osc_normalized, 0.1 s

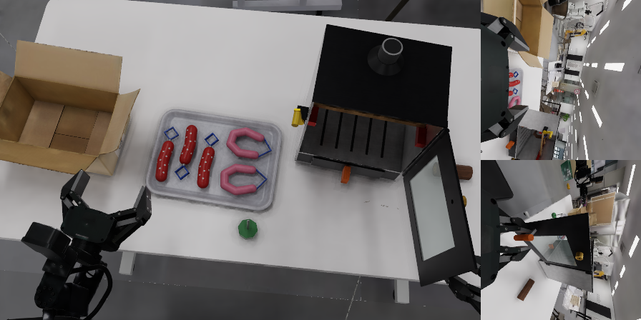R 325 -310 129, 52 76 -40, 82 -57 0, 30. L 377 261 181, 99 -13 -3, -13 -98 15, 107. Camera 153 21 894, 37 6 -93, 17 -99 0

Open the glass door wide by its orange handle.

[0.000, 0.000, 0.000, 0.000, 0.000, 0.000, 0.41, 0.000, 0.000, 0.000, 0.000, 0.000, 0.000, -1.00]
